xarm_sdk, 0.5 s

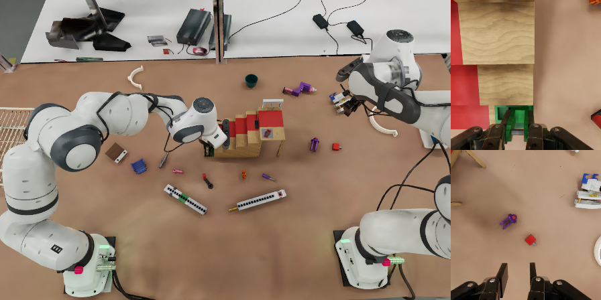R 452 -485 286, 0 0 -100, 59 -81 0, 31. L 418 62 47, 0 1 -100, -100 1 0, 24. Camera -157 -10 1206, 44 0 -90, -2 -100 -1
right.set_servo_cartesian([451.5, -485.4, 286.5, -179.9, 0.2, 36.2])
right.set_gripper_position(300)
left.set_servo_cartesian([418.3, 62.2, 47.3, 180.0, 0.5, -90.6])
left.set_gripper_position(230)

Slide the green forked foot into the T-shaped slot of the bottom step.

right.set_servo_cartesian([451.6, -485.5, 286.5, -179.9, 0.2, 36.3])
right.set_gripper_position(295)
left.set_servo_cartesian([437.0, 61.9, 48.3, 180.5, 0.3, -90.5])
left.set_gripper_position(3)
